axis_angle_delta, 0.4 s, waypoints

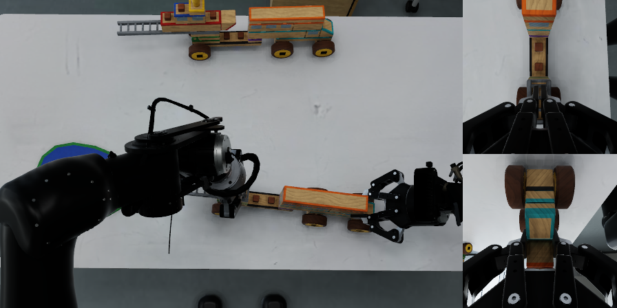R 301 -231 87, 8 70 -71, -99 12 1, 33. L 329 3 112, -4 -24 -97, -99 12 1, 5. Camera 166 21 1005, 26 0 -97, -1 -100 0

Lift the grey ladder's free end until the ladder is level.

right position: -0.1 0.0 -0.1; rotation: -0.98 -0.10 -0.20 0.4; gripper: 4.7
left position: 0.9 3.0 4.6; rotation: -0.27 -0.96 0.11 0.8; gripper: 0.6
